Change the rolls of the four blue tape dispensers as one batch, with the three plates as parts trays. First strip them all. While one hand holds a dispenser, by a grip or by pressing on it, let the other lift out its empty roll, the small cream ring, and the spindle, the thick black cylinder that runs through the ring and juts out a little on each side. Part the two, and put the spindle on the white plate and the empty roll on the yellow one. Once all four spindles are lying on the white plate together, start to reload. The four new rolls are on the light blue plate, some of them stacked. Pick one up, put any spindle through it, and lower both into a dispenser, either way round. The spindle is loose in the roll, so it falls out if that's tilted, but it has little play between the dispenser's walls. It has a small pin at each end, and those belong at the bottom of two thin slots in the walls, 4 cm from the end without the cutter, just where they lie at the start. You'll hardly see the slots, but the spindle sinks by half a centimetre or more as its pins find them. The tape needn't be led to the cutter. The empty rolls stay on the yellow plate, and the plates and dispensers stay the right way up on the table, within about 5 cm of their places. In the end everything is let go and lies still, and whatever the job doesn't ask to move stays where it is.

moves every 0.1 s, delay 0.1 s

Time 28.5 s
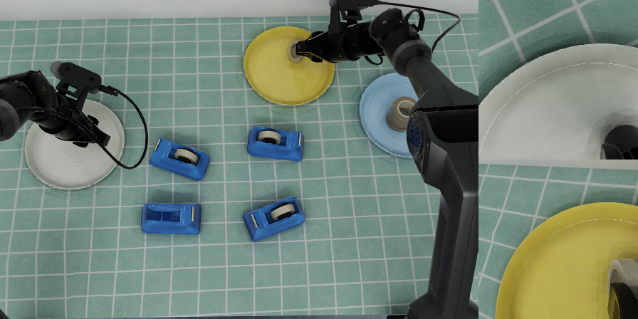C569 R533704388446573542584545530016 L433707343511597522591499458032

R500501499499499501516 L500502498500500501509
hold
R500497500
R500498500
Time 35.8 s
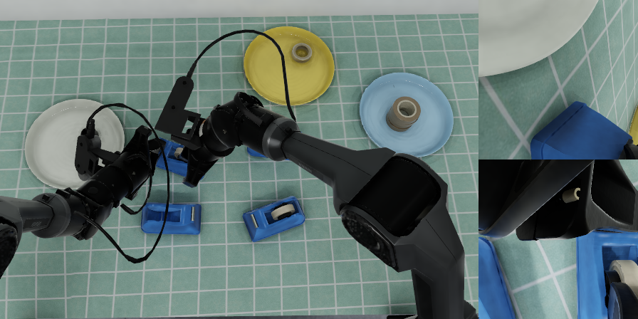C569 R478701330455588516534500594010 L467701337539557572526418551000

R500500499 L498505498
R499497499 L498505498
R499495500 L498505498
R499494500 L499505498
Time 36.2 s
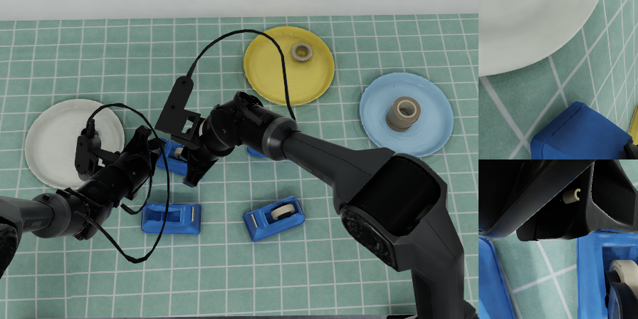C569 R478701330455588516534500594010 L467701337539557572526418551000

R500494501 L499505498
R501494503 L499505498
R501494503 L498505498
R501494503 L498505498
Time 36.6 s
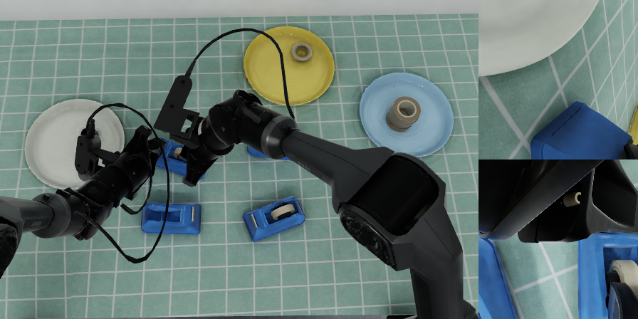C569 R478701330456588515534501594010 L467701337539557572526418551000

R501494502 L498505498
R501494502 L499505498
R500494502 L499505498
R500494501 L498505498
R500495501 L498505498
R500496501 L498505498
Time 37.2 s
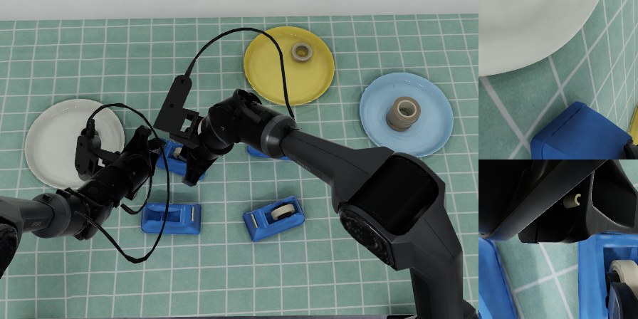C569 R478701330456588515534501594010 L467701337539557572526418551000

R500496501 L499505498
R500496501 L499505498
R500497501 L499505498
R500497501 L498505498
R500497501 L498505498
R500498501 L498505498
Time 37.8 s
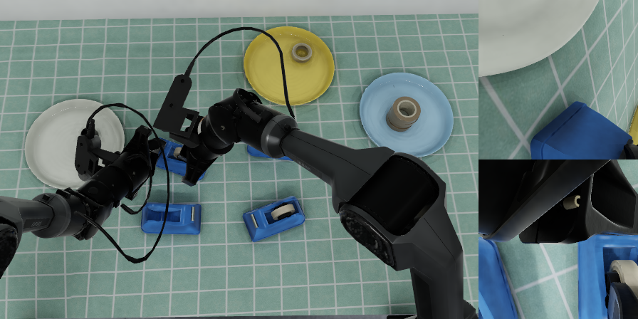C569 R478701330456588515534501594010 L467701337539557572526418551000

L499505498
L499505498
L498505498
R501499502 L498505498
R503498503 L499505498
R503497503 L499505498
R502497502 L498505498
